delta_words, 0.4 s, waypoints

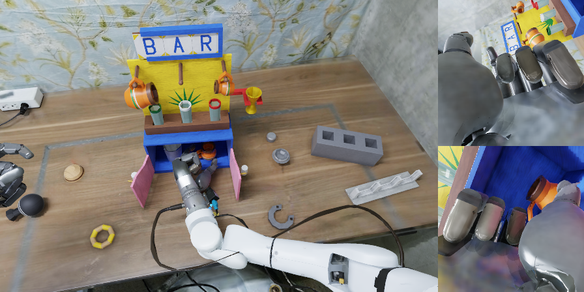R -44 724 484, 53 -1 85, 83 22 -51, 68, tips -63 -122 237, -62 -205 238, -22 -139 139, -2 -145 133, 13 -153 127. L -319 393 242, 97 -18 14, -9 28 96, 27, tips -52 152 217, -52 189 218, -21 150 135, -3 156 125, 14 163 110. Camera 793, 0 82 58, 100 0 0

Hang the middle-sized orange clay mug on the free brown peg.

R right 11 up 1 away 19 tipaway 0 open 2t500499500i500500500r500500500 L right 0 open 3t500500500i500500500r500500500
